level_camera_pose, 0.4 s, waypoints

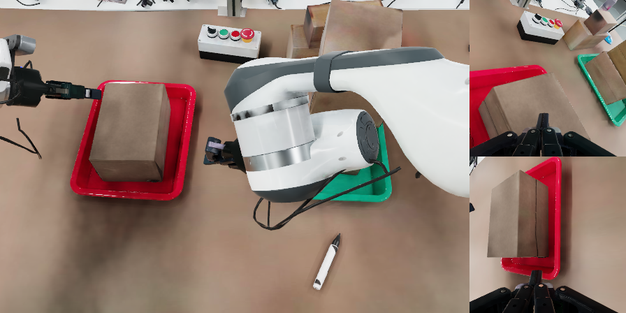R -49 684 379, -62 72 31, 75 66 -1, 0. L -308 687 542, 75 58 33, 66 -57 -49, 0. Camera 860, 0 87 49, 100 0 0
R488671345438572531575566499000 L423672385575558533566443451000

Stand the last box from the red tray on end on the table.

R475694371433565537574562526000 L407692381572557539569444453001
